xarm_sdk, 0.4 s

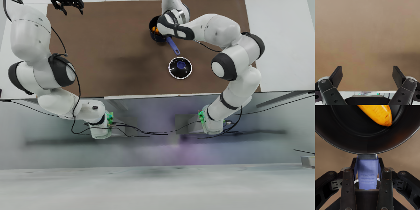R 509 -104 114, -3 -2 -100, 40 -91 1, 39. L 533 438 329, -7 -2 -100, 1 -100 2, 87. Camera -185 0 1137, 21 -1 -98, -4 -100 0
right.set_servo_cartesian([508.9, -104.3, 113.9, 179.5, 2.1, 23.8])
right.set_gripper_position(374)
left.set_servo_cartesian([532.6, 437.7, 328.8, 179.1, 4.0, 0.6])
left.set_gripper_position(846)

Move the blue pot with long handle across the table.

right.set_servo_cartesian([524.7, -169.7, 132.1, 179.9, 0.1, 46.6])
right.set_gripper_position(0)
left.set_servo_cartesian([532.6, 437.7, 328.9, 179.1, 4.0, 0.6])
